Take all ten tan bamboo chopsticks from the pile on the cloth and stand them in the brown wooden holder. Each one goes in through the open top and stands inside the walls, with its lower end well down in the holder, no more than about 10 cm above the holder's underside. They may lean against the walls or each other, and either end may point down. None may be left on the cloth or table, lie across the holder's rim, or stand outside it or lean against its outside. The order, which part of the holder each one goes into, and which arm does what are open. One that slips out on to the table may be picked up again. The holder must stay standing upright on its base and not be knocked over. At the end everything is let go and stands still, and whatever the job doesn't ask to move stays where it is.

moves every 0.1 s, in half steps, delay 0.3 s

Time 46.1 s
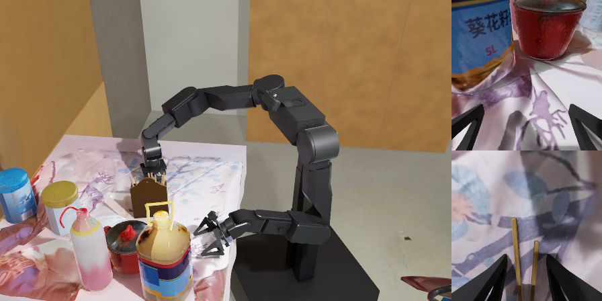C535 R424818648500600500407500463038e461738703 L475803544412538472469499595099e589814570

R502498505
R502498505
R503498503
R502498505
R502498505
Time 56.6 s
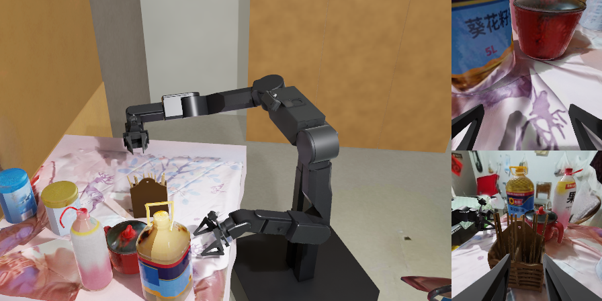C535 R414763628523509403403501477037e463742706 L475803544412538472469499595099e589814570

hold
hold
hold
hold
hold
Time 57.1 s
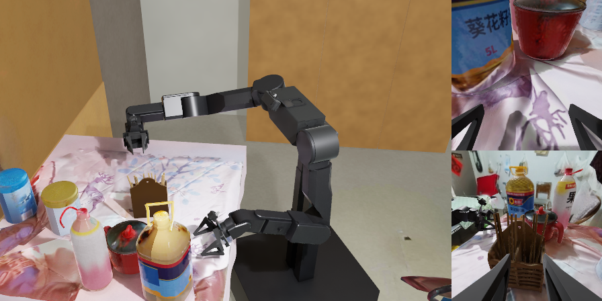C535 R414763628523509403403501477037e463742706 L475803544412538472469499595099e589814570

hold
hold
hold
hold
hold
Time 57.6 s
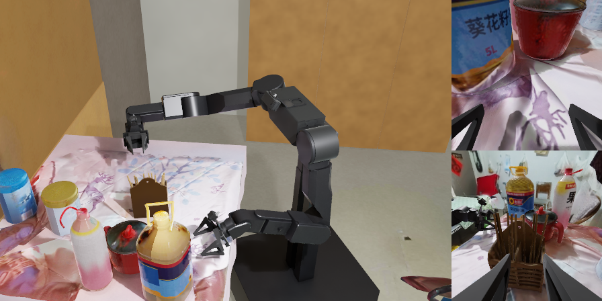C535 R414763628523509403403501477037e463742706 L475803544412538472469499595099e589814570

done
